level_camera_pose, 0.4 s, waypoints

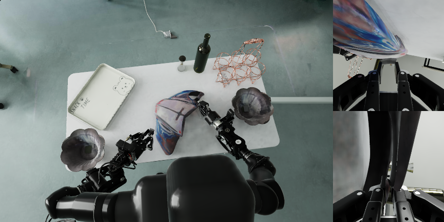R 161 1100 418, -54 19 82, -7 -98 18, 10. L -98 1057 225, 51 42 75, -86 28 42, 26. Camera 1166, -1 95 31, 100 1 0
R540775355446519582493402518010 L475764306551542575414528542026

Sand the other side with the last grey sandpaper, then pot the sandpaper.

R541778354446522581491403520000 L481768310552542575414530542000
